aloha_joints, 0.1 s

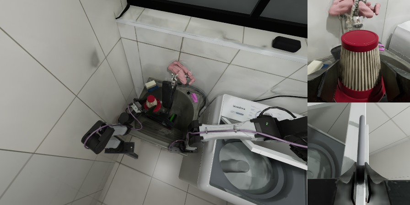R joints -93 83 108 -37 23 -36, -107 -618 461, -44 -87 -20, -73 22 65, 13. L joints -32 78 10 86 17 -6, 265 -1 207, 61 -73 29, -77 -64 1, 73. Camera -128 -37 970, 46 2 -89, 1 -100 -2
[-0.561, 1.366, 0.173, 1.507, 0.297, -0.101, 0.84, -1.623, 1.443, 1.878, -0.653, 0.406, -0.634, 0.15]

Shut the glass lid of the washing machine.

[-0.563, 1.361, 0.172, 1.519, 0.294, -0.098, 0.46, -1.750, 1.392, 1.724, -0.562, 0.307, -0.591, 0.00]
